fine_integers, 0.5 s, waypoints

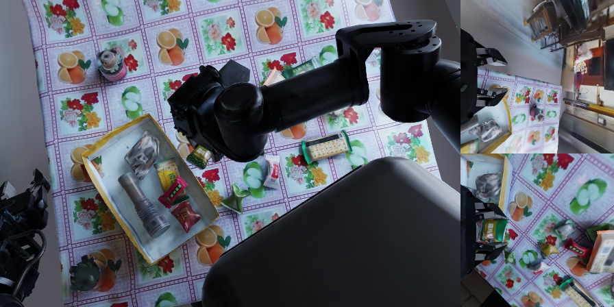R 332 -10 90, -23 10 -97, -90 -39 18, 48. L 434 324 176, 74 -10 -67, -13 -99 0, 50. Camera 159 36 890, 17 -10 -98, -51 -86 0
33227,-987,9024,25507,-17088,-3927,4839,43436,32412,17625,28105,-1876,12604,5050

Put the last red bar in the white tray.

34732,7425,5279,25659,-17550,-4400,4512,43394,32471,17641,28102,-1888,12612,5113
